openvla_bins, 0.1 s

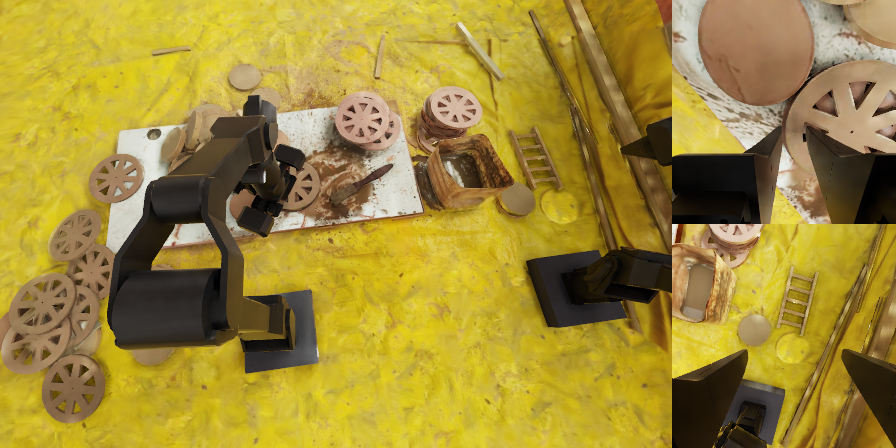R 512 -136 457, -11 3 99, 93 -36 11, 86. L -122 -47 619, 1 29 96, 38 -88 27, 22. Camera 609, -1 -30 -95

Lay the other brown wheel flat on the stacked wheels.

128 128 128 128 128 128 254 118 127 122 128 126 120 84
